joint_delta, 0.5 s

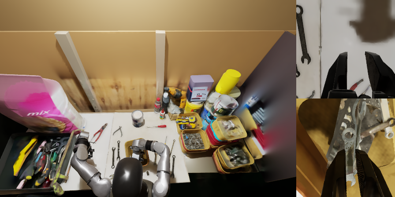R joints -100 -24 103 12 3 -12 60, 249 4 64, -3 0 -100, 11 99 0, 11. L joints -115 73 -133 38 85 -83 35, 206 336 132, -18 -4 -98, -18 98 -1, 21. Camera -50 -61 1051, 66 0 -75, 3 -100 2

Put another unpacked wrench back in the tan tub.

R504502504503488497492510 L500500500500500500500499
